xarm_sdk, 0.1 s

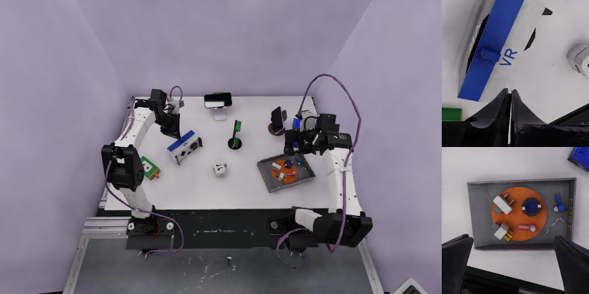R 265 -305 219, 57 18 -80, 24 -97 -5, 87. L 370 198 157, 26 -39 -88, -30 -90 31, 0. Camera -173 11 951, 52 -1 -85, -1 -100 0
right.set_servo_cartesian([265.4, -305.0, 218.7, -176.1, -36.5, 11.5])
right.set_gripper_position(850)
left.set_servo_cartesian([370.3, 197.8, 156.8, 160.6, -20.8, -11.1])
left.set_gripper_position(0)

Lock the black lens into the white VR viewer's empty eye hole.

right.set_servo_cartesian([263.9, -313.9, 191.8, -178.7, -29.9, 14.9])
left.set_servo_cartesian([370.4, 197.9, 164.9, 160.1, -21.3, -11.9])
